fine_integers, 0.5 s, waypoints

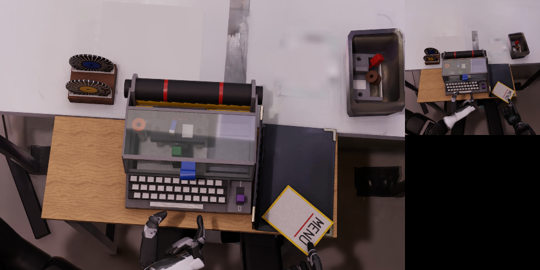R 307 -240 6, 98 -13 12, 12 -2 -99, 2, tips -28 98 157, -32 128 171, -34 100 113, -51 109 108, -70 116 101. L 336 11 138, 100 -2 -3, -3 -96 -26, 55, tips -11 99 154, -11 178 147, 8 124 97, 22 122 94, 44 125 93. Camera 157 -28 1267, 28 -1 -96, -2 -100 0
30740,-24006,602,-10579,12093,-13658,234,-2765,9804,15741,-3247,12756,17099,-3450,9971,11291,-5070,10853,10797,-6950,11603,10089,33555,1057,13804,-21219,3083,-20586,5487,-1108,9869,15433,-1087,17814,14735,759,12380,9703,2250,12240,9351,4397,12498,9346

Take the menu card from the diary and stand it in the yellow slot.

30174,-24399,1964,-10570,12120,-13645,0,-2773,9727,15783,-3247,12756,17099,-3442,9974,11276,-5070,10853,10796,-6948,11603,10085,33582,1071,13803,-21204,3080,-20580,5896,-1107,9887,15431,-1084,17789,14738,758,12380,9703,2250,12240,9350,4397,12498,9344
